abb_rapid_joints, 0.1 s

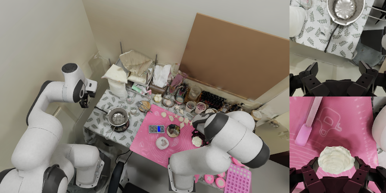R joints 8 -4 -45 -172 -2 148 -36, 178 -430 29, -26 24 -94, -70 -72 2, 71. L joints 1 -40 -1 -153 0 113 46, 333 311 298, -1 1 -100, -100 2 1, 85. Camera -113 -44 1244, 46 1 -89, 5 -100 2
T_ROB_R: MoveAbsJ [7.9,-4.1,-45.5,-171.6,-2.3,148.1,-35.6], vmax, fine, tool0;
T_ROB_R: g_MoveTo 71.1;
T_ROB_L: MoveAbsJ [0.8,-39.7,-0.7,-153.2,0.2,113.3,45.9], vmax, fine, tool0;
T_ROB_L: g_MoveTo 85.0;

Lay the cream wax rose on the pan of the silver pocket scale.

T_ROB_R: MoveAbsJ [4.9,-9.0,-45.5,-171.3,-6.7,143.8,-31.9], vmax, fine, tool0;
T_ROB_R: g_MoveTo 50.0;
